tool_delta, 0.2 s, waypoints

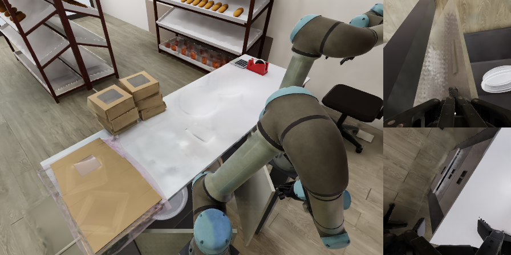R 829 586 1197, -18 95 26, -94 -24 23, 87. L 411 936 569, -41 71 57, -81 0 -58, 1. Camera 1275, 0 68 73, 100 0 0

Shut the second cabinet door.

R500500500500500500501 L491513508499500499499
